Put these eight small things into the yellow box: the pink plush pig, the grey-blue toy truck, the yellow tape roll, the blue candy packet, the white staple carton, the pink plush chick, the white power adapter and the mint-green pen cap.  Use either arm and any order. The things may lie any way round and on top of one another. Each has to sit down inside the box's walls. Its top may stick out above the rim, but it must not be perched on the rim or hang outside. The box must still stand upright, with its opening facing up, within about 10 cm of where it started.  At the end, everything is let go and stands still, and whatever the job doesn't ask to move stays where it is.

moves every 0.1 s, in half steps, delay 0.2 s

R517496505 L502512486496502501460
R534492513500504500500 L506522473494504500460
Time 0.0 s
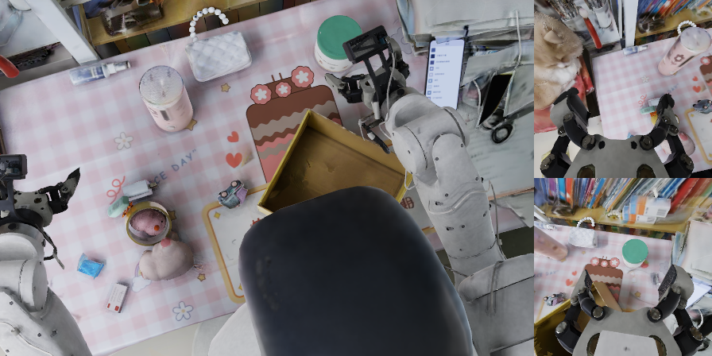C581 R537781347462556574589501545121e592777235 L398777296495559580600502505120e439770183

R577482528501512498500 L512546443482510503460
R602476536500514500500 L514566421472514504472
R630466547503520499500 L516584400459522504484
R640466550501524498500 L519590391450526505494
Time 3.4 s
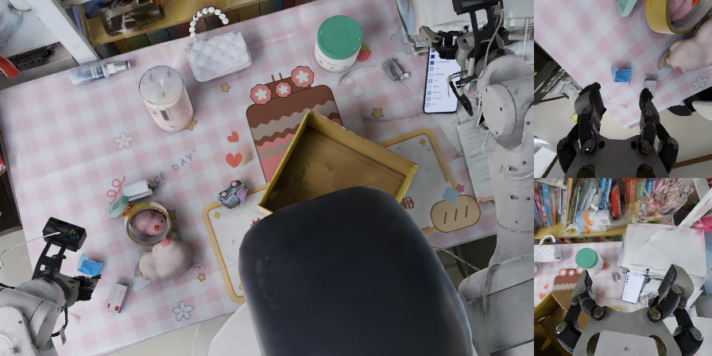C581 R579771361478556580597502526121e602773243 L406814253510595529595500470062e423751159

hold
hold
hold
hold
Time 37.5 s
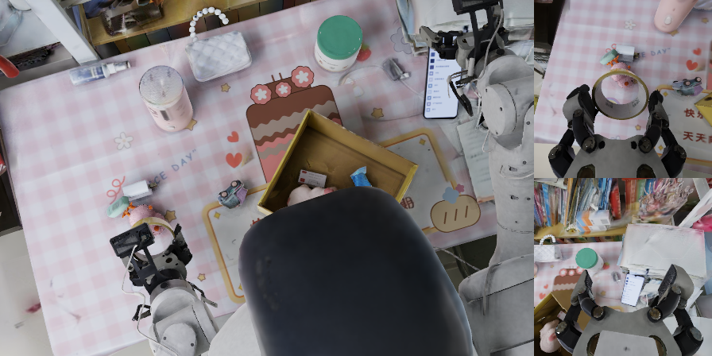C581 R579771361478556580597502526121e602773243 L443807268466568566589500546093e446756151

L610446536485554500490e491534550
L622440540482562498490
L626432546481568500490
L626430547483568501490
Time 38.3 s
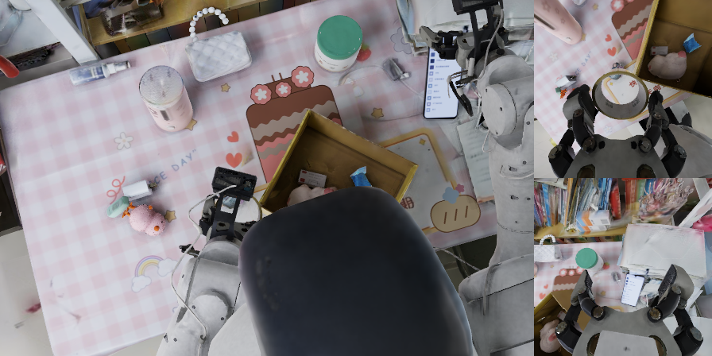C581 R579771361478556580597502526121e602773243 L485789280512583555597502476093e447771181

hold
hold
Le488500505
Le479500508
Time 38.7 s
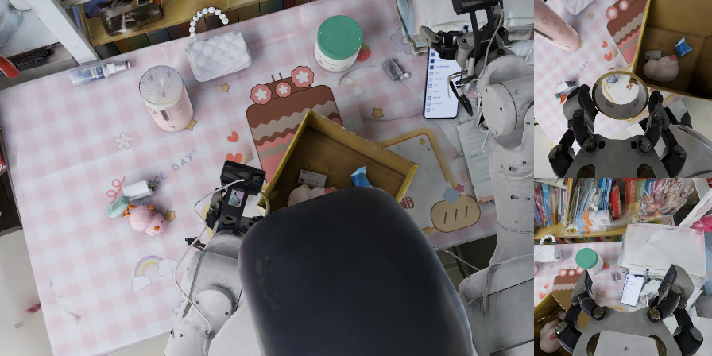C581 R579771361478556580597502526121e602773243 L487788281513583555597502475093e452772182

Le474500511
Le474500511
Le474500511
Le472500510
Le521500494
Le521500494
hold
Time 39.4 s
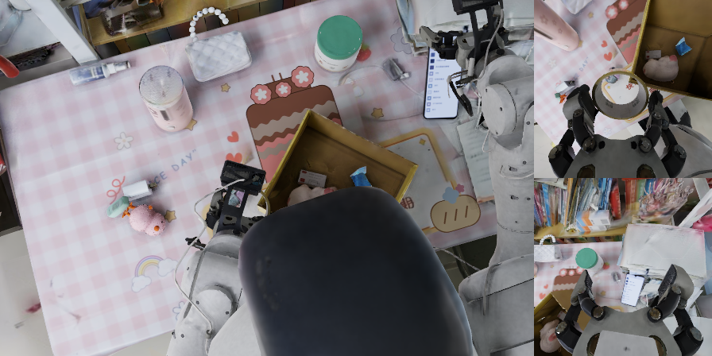C581 R579771361478556580597502526121e602773243 L487788281513583555597502475093e454772182

hold
hold
L505498512500516500490e512502508
L512496523502532501490e499504525
L511494524502534501490
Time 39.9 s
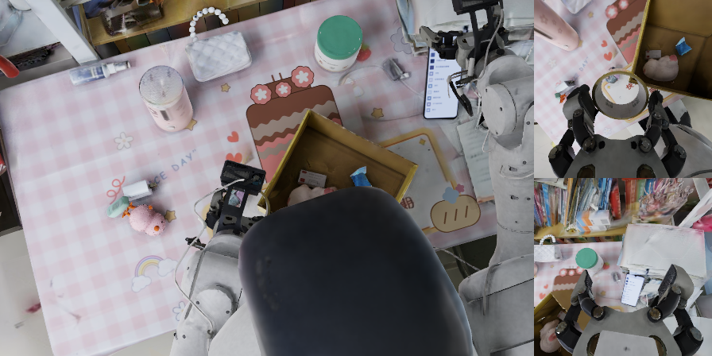C581 R579771361478556580597502526121e602773243 L488788282514583554596502472093e456772182

L506494521503534503490
L517494526501532504490
L534494532497528501490e409484597
L547494531497518503490
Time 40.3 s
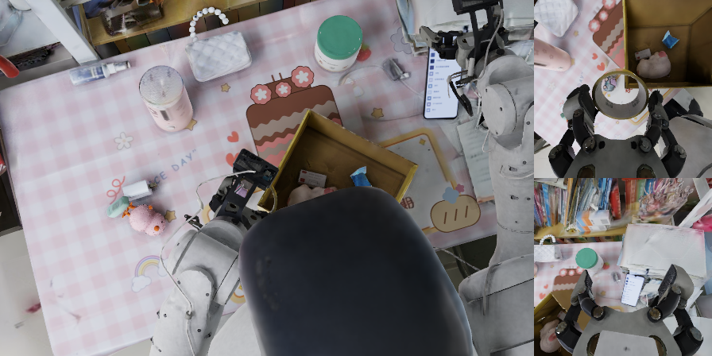C581 R579771361478556580597502526121e602773243 L492787285528582549586501450093e449773190

L559496527497508501490
L569498521496508501490
L574498517492508498490e490476593
L572496518494506500490e500476588
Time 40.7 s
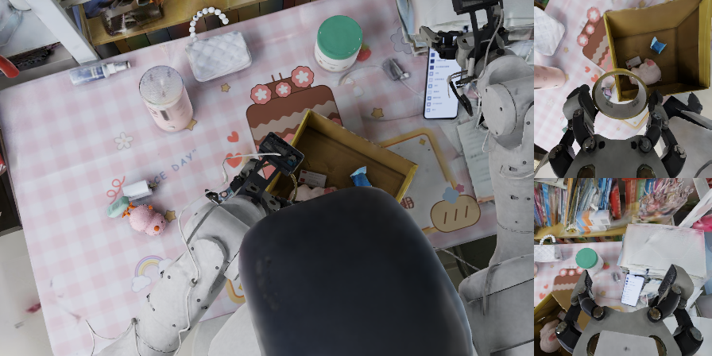C581 R579771361478556580597502526121e602773243 L502787291533584543581499441093e438770208

L571498516496506501490
L576500513494508498490
L576500511490506497490e530480564
L574500512490506497490e525472568
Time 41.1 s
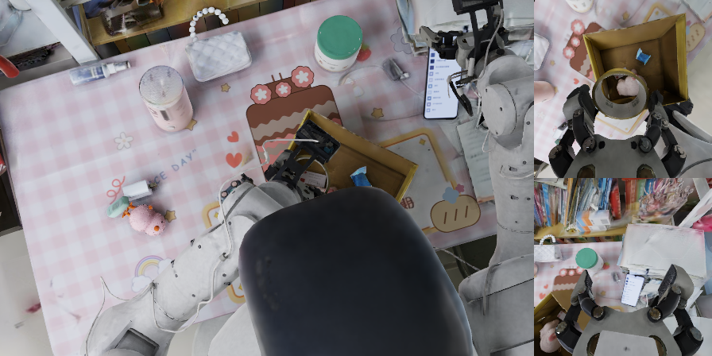C581 R579771361478556580597502526121e602773243 L517787294536585538578495438093e441766223

L568502517494506500490
L571506514492506500490
L574506511492506498490e538472552
L558530510494504498490e517476539
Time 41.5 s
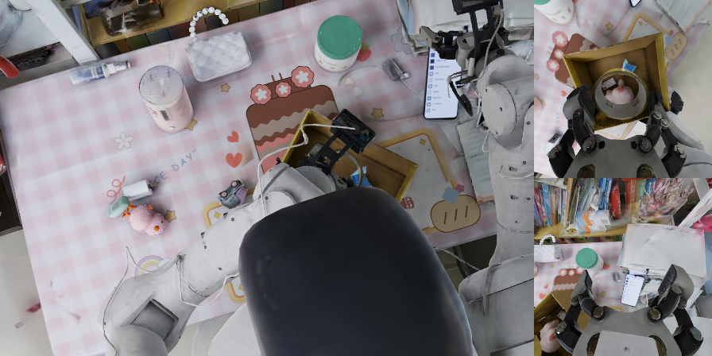C581 R579771361478556580597502526121e602773243 L531787296539587530575489435093e448762234

L534556511
L525566506497502501490
L517568499
L505572497e495504494
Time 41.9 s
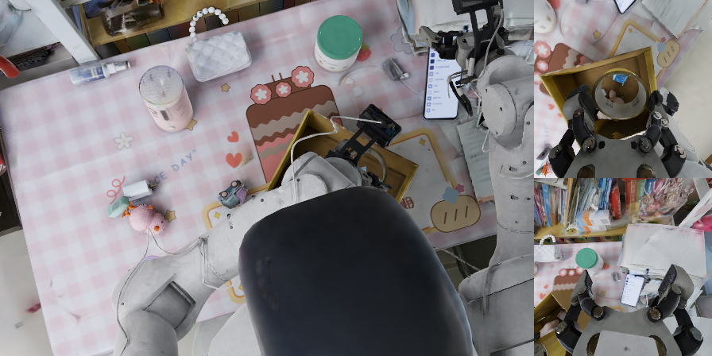C581 R579771361478556580597502526121e602773243 L542794298541587527573486434093e453760239

L497578495e492504493
L492550500
L494542498
L498542499
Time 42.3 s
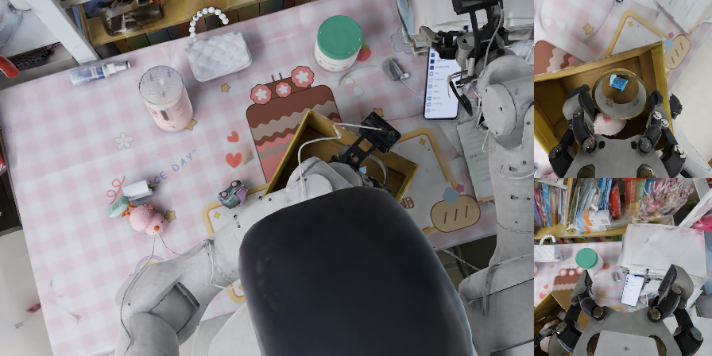C581 R579771361478556580597502526121e602773243 L544807298542587526573485433093e454761237

L497548495
L497540497
L499532497
L498522499
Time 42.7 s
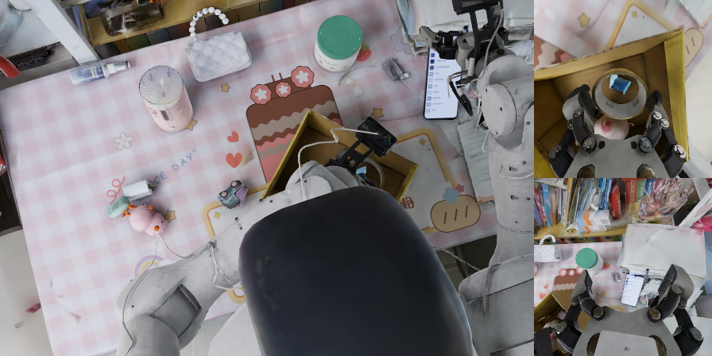C581 R579771361478556580597502526121e602773243 L544815298542587526573485433093e454762236

L501516498
L501514498
L501516498
L501516498
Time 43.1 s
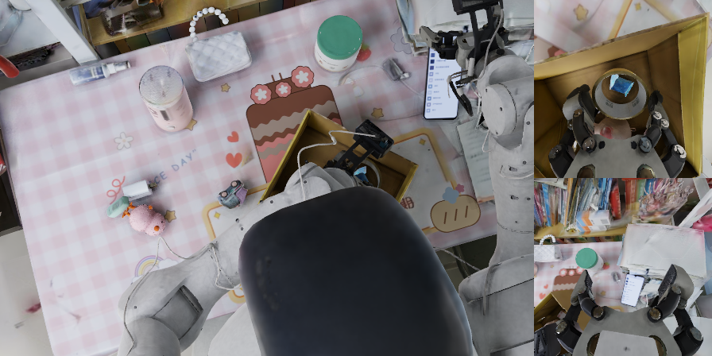C581 R579771361478556580597502526121e602773243 L543819298541587526573485433093e454763235

L501514498
L501514498
L501508498
hold
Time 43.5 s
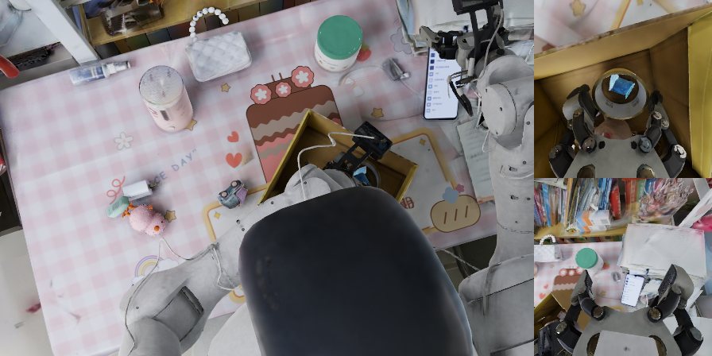C581 R579771361478556580597502526121e602773243 L543822298541587526573485433093e455763234

hold
hold
L500500500500500500520
L500498500500500500520
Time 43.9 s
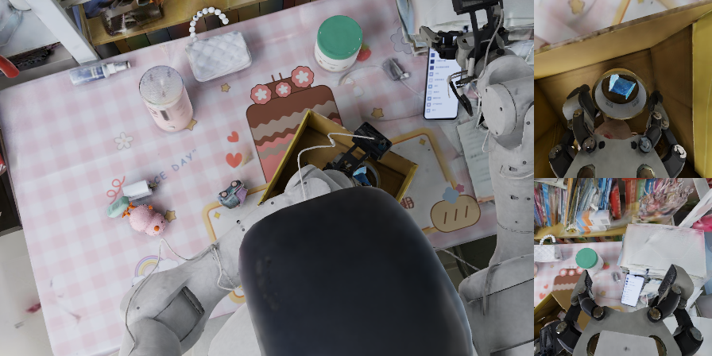C581 R579771361478556580597502526121e602773243 L543822298541587526573485433093e455763234

L500478500500500500517
L500460500
L493420502502506501500
L483394501501512503500
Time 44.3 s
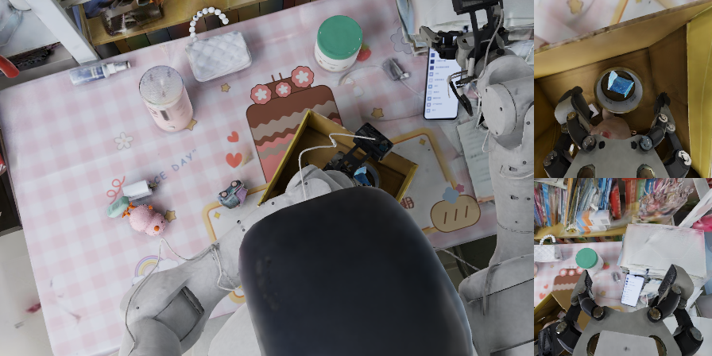C581 R579771361478556580597502526121e602773243 L544820297541588525573485433111e454763235

L453380502506524506500
L426384496510534509500
L387418492512542510500
L368448488511548512500e372440506
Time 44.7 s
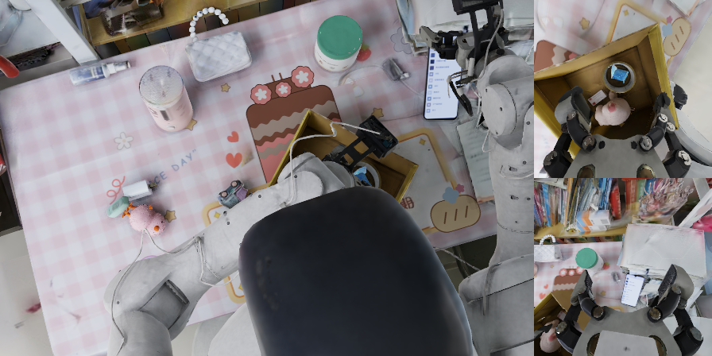C581 R579771361478556580597502526121e602773243 L538801296541589520564488424111e447758239

L348486484510552516500e364430493
L347500486514556517500
L348520482511558518500
L352530479511558518500
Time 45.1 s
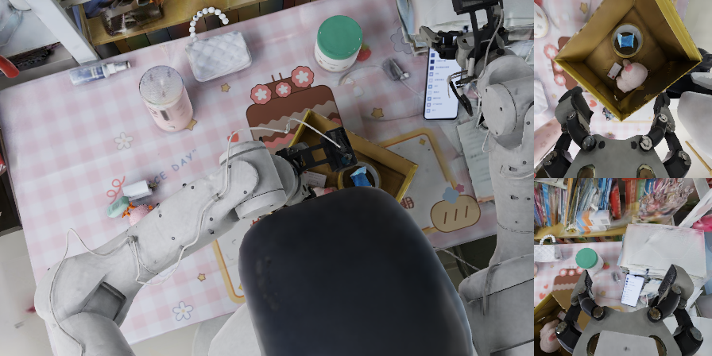C581 R579771361478556580597502526121e602773243 L513792292540591511532498405111e425747239

L352536479509558518500e417436457
L352536477509558518500e428438457
L350536478509556519500
L351538474507552517500
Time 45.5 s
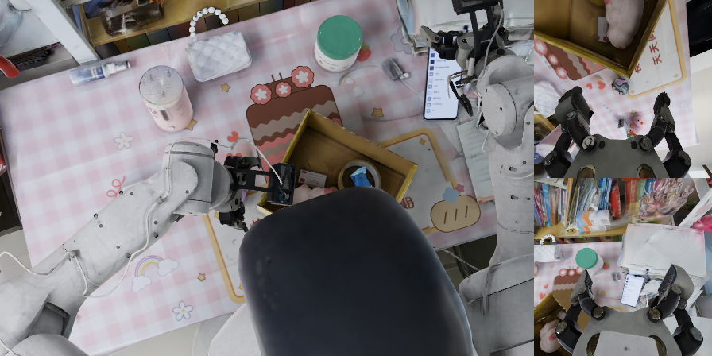C581 R579771361478556580597502526121e602773243 L485798287533595503487507401111e407736232

L334538474509554519500e450336499
L313542469506556521500e460374475
L318538466503548518500e470406468
L333534465502540515500e477426468
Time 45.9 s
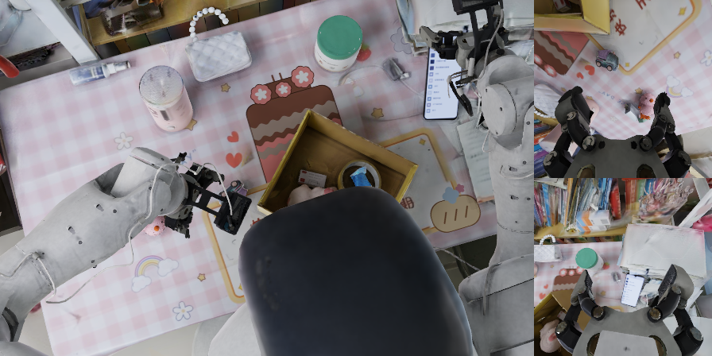C581 R579771361478556580597502526121e602773243 L463805284525597501456512411111e397716229

L373524471500526513500e486446477
L423514484500510508500
L473504498
L487500500
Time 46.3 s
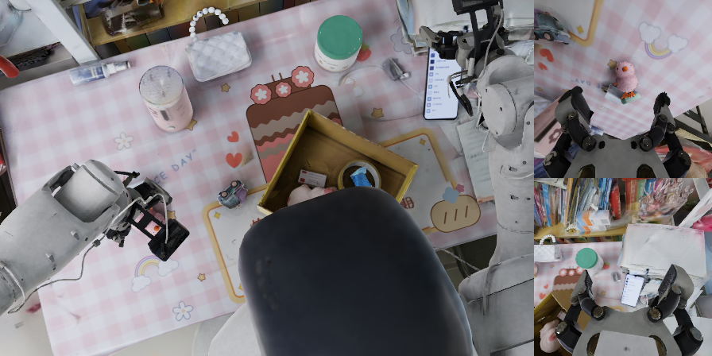C581 R579771361478556580597502526121e602773243 L438811279516599497435509424111e394703225

hold
hold
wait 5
L502514501500500500468
L503526499500500500468
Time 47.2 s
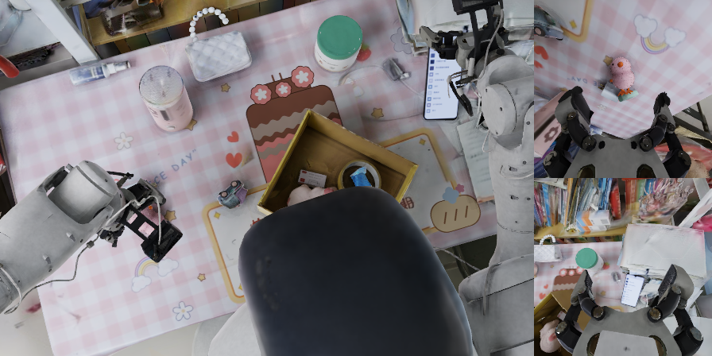C581 R579771361478556580597502526121e602773243 L435811279516599498435509425111e393703225

L509550497498500499478
L514566496498500499495e518524537
L514566494e520522538
L509558492
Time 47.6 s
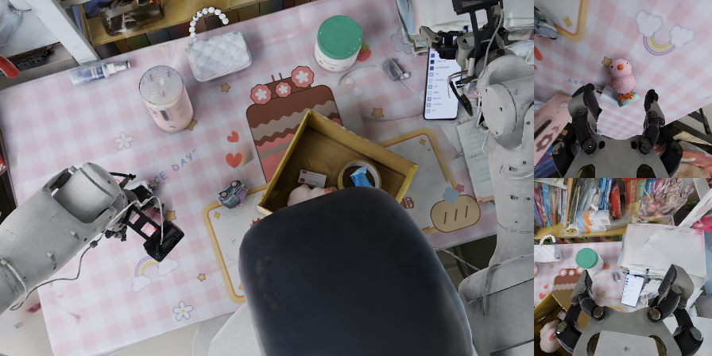C581 R579771361478556580597502526121e602773243 L436817279516599498435509424080e395705227

L506540494
L506528494
L505514497
L504506499
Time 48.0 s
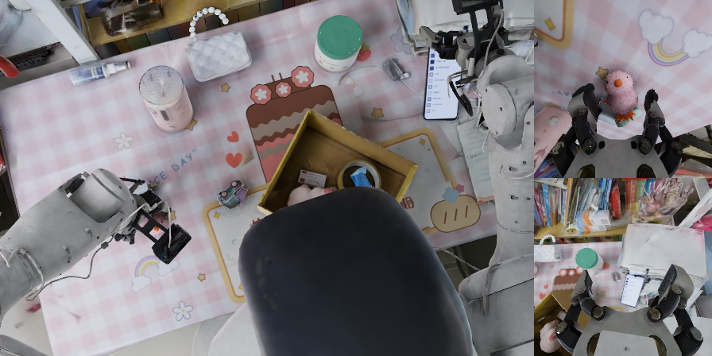C581 R579771361478556580597502526121e602773243 L437827279516599498435509424080e397709232

hold
hold
L504502499
L504502499
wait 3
L500500500500502500460
L500500500500500500460
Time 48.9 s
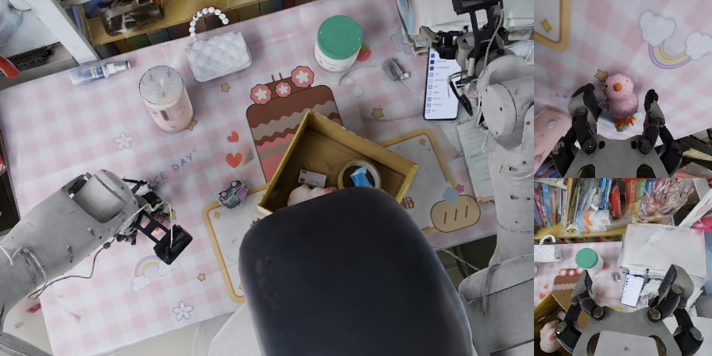C581 R579771361478556580597502526121e602773243 L438828278516599497435508424080e398710232

L500500500500500500460
L500500500500500500460
L500500500500500500460
L500500500500500500460
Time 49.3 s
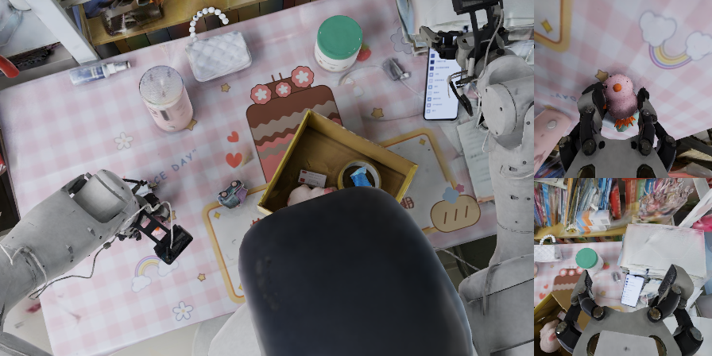C581 R579771361478556580597502526121e602773243 L438828278516599497435509425054e398710232

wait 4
L504482493
L510464487
L526428477501498498490
L539404470499494496490
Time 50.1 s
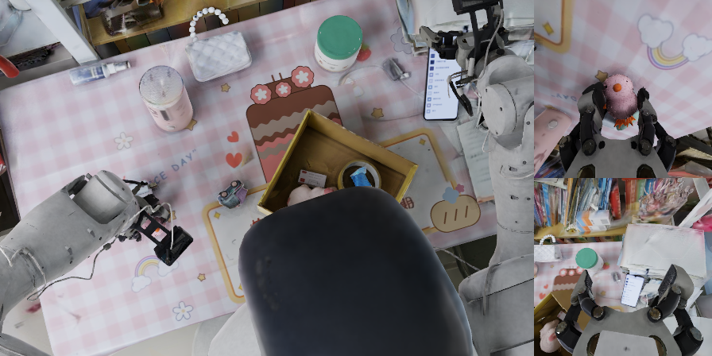C581 R579771361478556580597502526121e602773243 L439827277516599497435508425053e397709231

L568386471498492493490e484444470
L589382475499490491490e495444484
L610394488499490491490
L624410499498486493490
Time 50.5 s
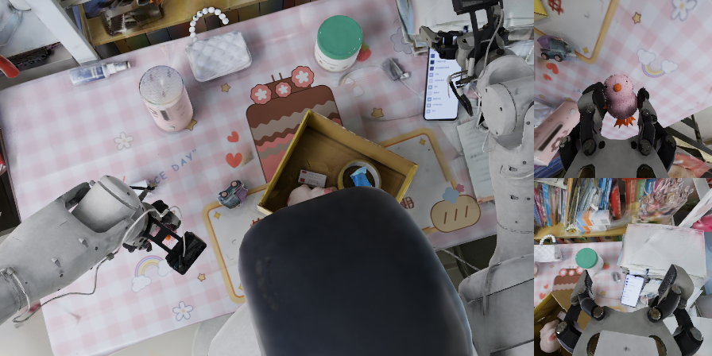C581 R579771361478556580597502526121e602773243 L449808271519598496440508420053e394701226

L641436512499488491490
L648454521499488491490e563472595
L648474529497486491490e581482605
L645486539499484491490
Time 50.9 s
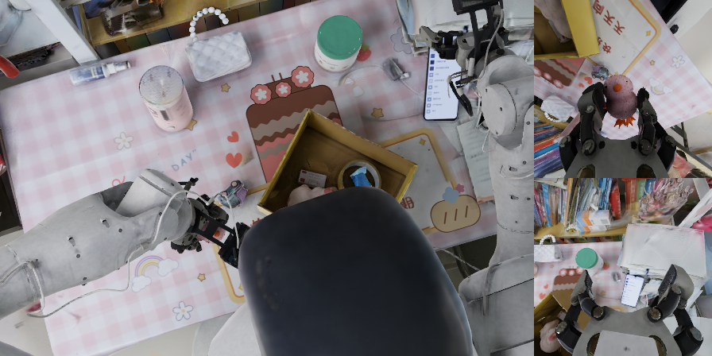C581 R579771361478556580597502526121e602773243 L474792272526596496451510413053e399696234

L646500543497484491490
L648508542495484490490
L646516548495484490490
L646518548497484491490e602570555
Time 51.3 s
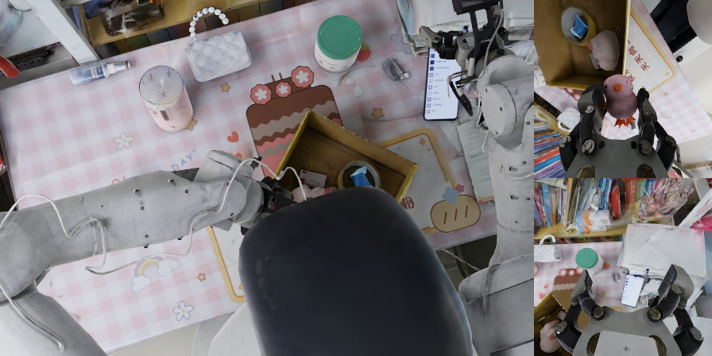C581 R579771361478556580597502526121e602773243 L504790279533594497463510408053e417697253

L646526548496484492490e606580543
L648530544495484490490
L620554537496488492490
L592576529497490495490
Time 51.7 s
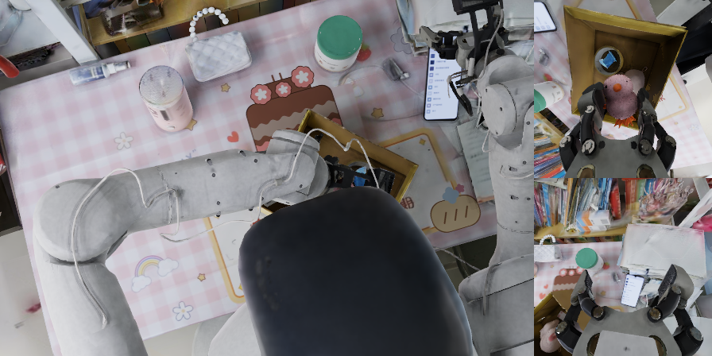C581 R579771361478556580597502526121e602773243 L533795289539592498475509404053e437709264

L550586515497494497490e557574491
L522582505e533570483
L505562497
L504544493
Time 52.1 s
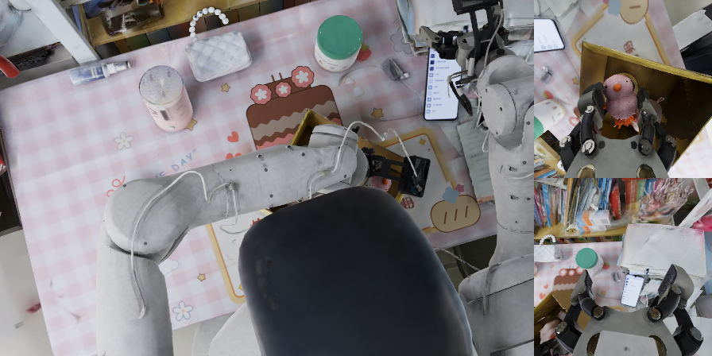C581 R579771361478556580597502526121e602773243 L548808295542591500480509402053e454721265

L501522496
L499508497
hold
hold
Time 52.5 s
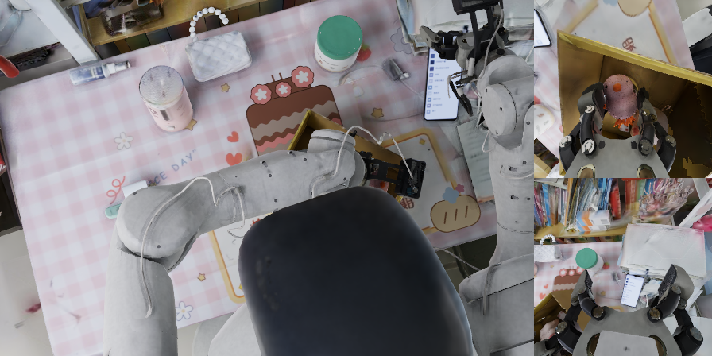C581 R579771361478556580597502526121e602773243 L549816294543590499481508402053e456727264

L501500498500500500520
L501498498500500500520
L501480498500500500517
L501462498
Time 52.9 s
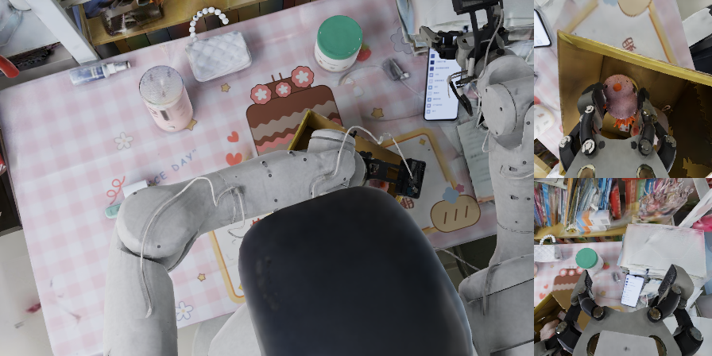C581 R579771361478556580597502526121e602773243 L549816294543590499481508402061e456727264

L492424504500498500500
L484396503e456470505
L456384505502494501500e429464499
L435386501498490499500
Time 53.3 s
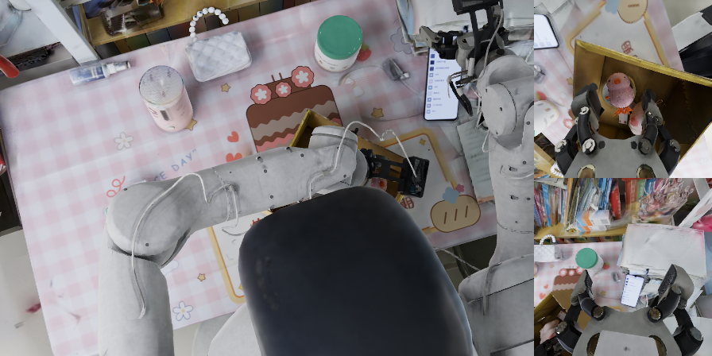C581 R579771361478556580597502526121e602773243 L548806294542591499482507402071e452723265

L396418503499486502500
L374446503501486503500
L356484497499484504500
L356502497497482503500e388508436
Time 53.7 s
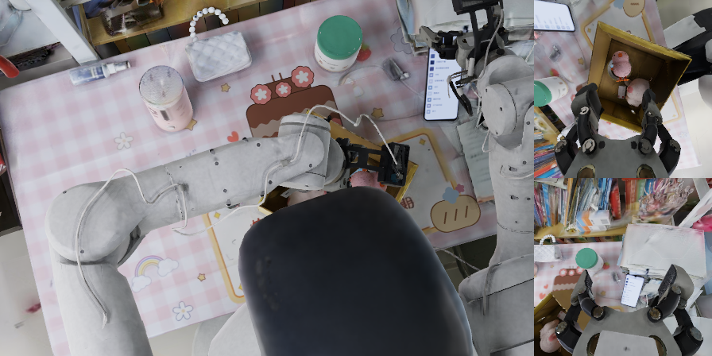C581 R579771361478556580597502526121e602773243 L532787294541591501489506401071e435716262

L357522495496482505500e399520427
L361530495495482503500
L361536495495480503500
L359540494496480505500
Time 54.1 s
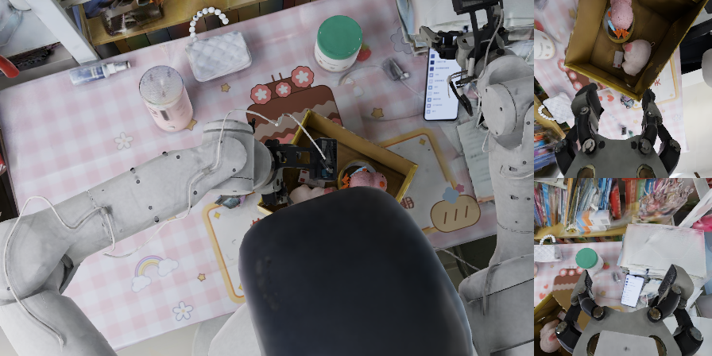C581 R579771361478556580597502526121e602773243 L503789294538592504501504400071e414715250

L360540492496480505500
L360540492494480505500e450510419
L358540493494482505500e457512422
L359540496497480503500
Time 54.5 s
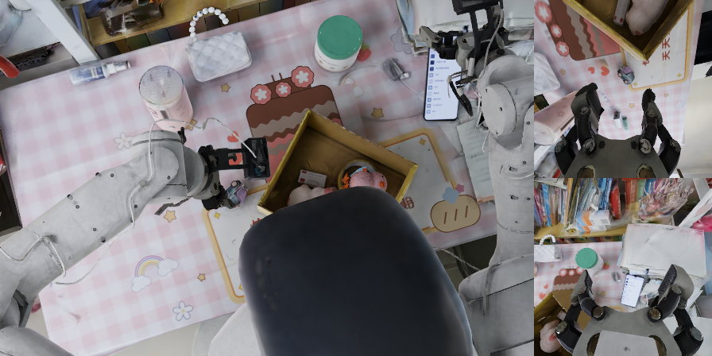C581 R579771361478556580597502526121e602773243 L475796294534594507514502401071e401716235

L360540498497482503500
L359540496496484505500
L375534497497486503500
L394530496497488501500
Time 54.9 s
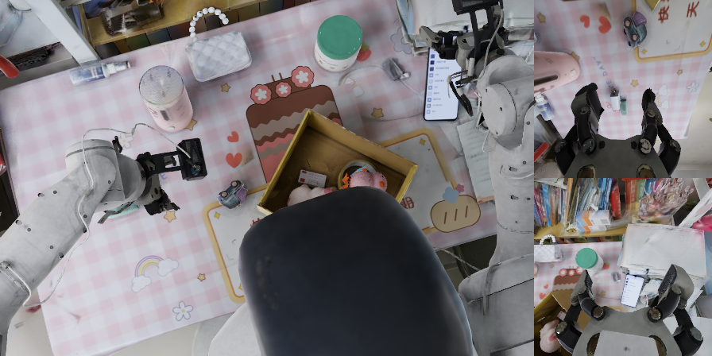C581 R579771361478556580597502526121e602773243 L448804293531595509525500403071e394717222

L426522496497492501500
L446514498
L475506499
L487502500
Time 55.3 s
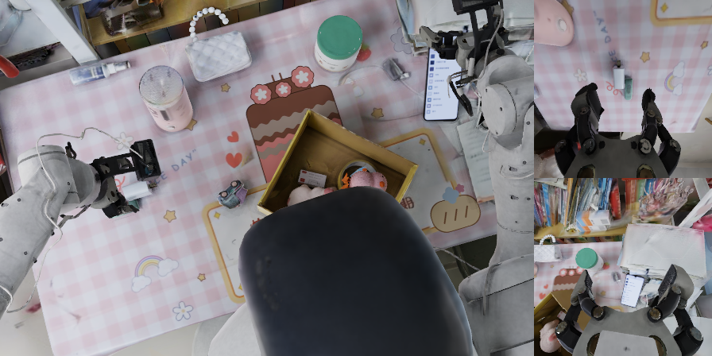C581 R579771361478556580597502526121e602773243 L429809293529595509531499405071e392717217

hold
hold
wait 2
L505508504499500502480
L512520508499502504480
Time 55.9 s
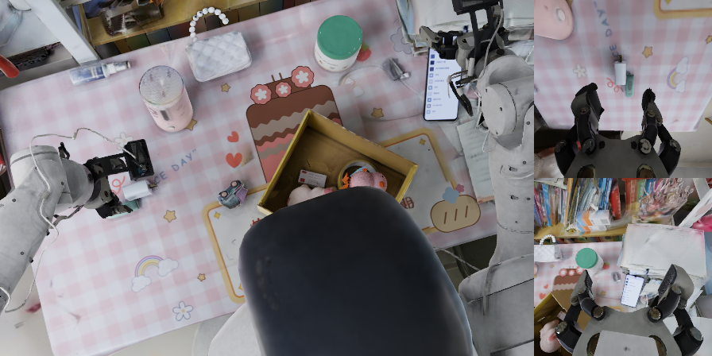C581 R579771361478556580597502526121e602773243 L427810293529595509532499405071e392717217

L520544508498504508487
L523564507497504510500
L520564502496502505500
L518556502
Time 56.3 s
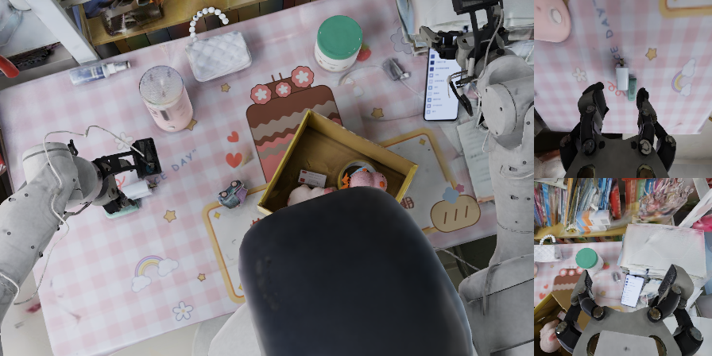C581 R579771361478556580597502526121e602773243 L429815294526596508530500405052e394719220

L510540501e512506523
L509528499e507498517
L500512500
hold
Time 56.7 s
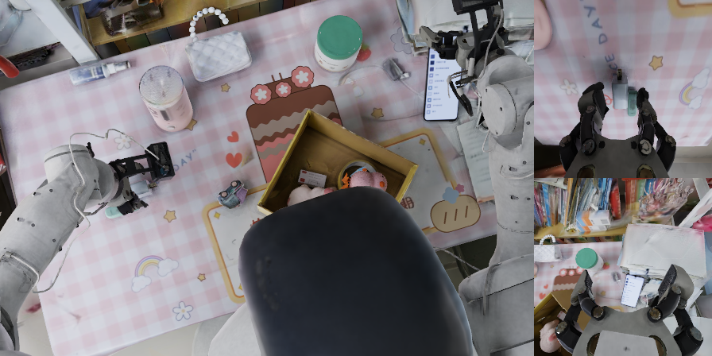C581 R579771361478556580597502526121e602773243 L432825295525597507530499405052e397723225

hold
hold
L501500503502500501460
L501500503500500500460
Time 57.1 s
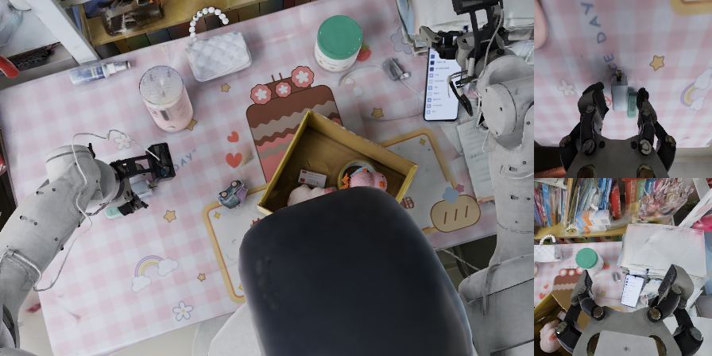C581 R579771361478556580597502526121e602773243 L432826295524597507530499405052e398723226

L503500499500500500460
L503500499500500500473
L501500498500500500473
L501500498500500500473
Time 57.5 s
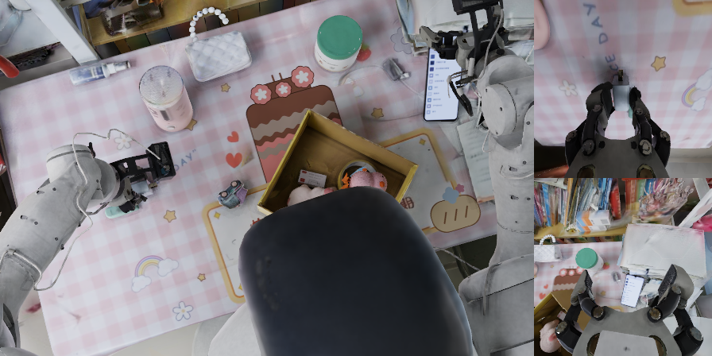C581 R579771361478556580597502526121e602773243 L432826295524597507530500405028e397723226

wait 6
L497482501
L496464505
L507428513500506500490
L517402518499510502490
L559396512499514502490
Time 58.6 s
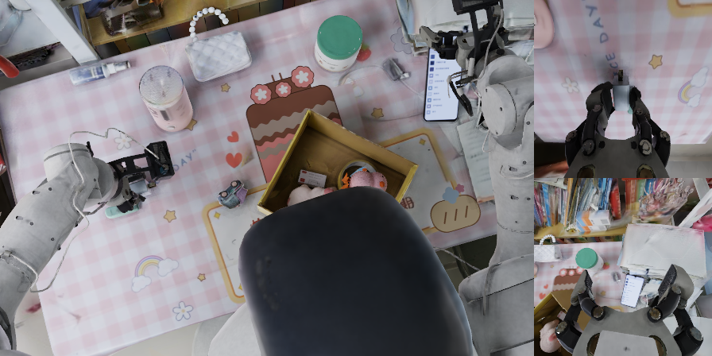C581 R579771361478556580597502526121e602773243 L432822295524597506530499405028e397721226

L592402499499518504490
L626424485499524504490
L639440478499526504490
L646450470496528505490
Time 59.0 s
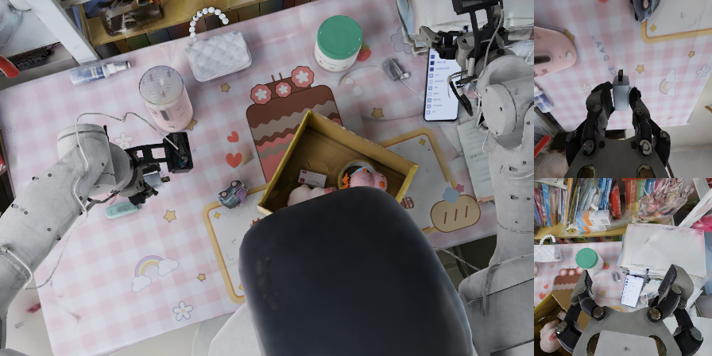C581 R579771361478556580597502526121e602773243 L445803295522598502521497402028e397713229

L641452471496530505490
L644454469496530507490
L643454471496530507490
L646458470496532507490
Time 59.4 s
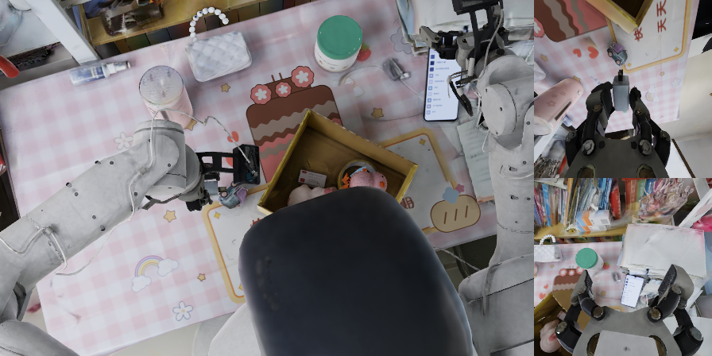C581 R579771361478556580597502526121e602773243 L473794289518598495504494400028e405710242

L645464472496532505490
L645478472496530505490
L644490474496528507490
L644516474496528507490e651490553
